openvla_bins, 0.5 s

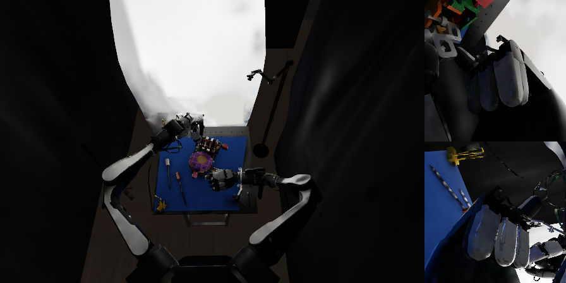R -6 153 1115, -61 -59 -53, 77 -27 -58, 25, tips 47 100 66, 49 48 71, 27 75 4, 40 74 -11, 54 71 -26. L -59 -19 1244, 70 58 41, 23 -73 64, 21, tips 30 -98 70, 28 -53 73, 13 -73 13, 26 -76 -3, 41 -77 -15. Camera 1206, 0 -53 -85

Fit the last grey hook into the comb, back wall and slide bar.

131 130 124 199 139 118 82 128 128 128 128 128 128 128 128 128 128 128 128 128 128 128 129 123 150 148 122 164 0 128 128 128 128 128 128 128 128 128 128 128 128 128 128 128
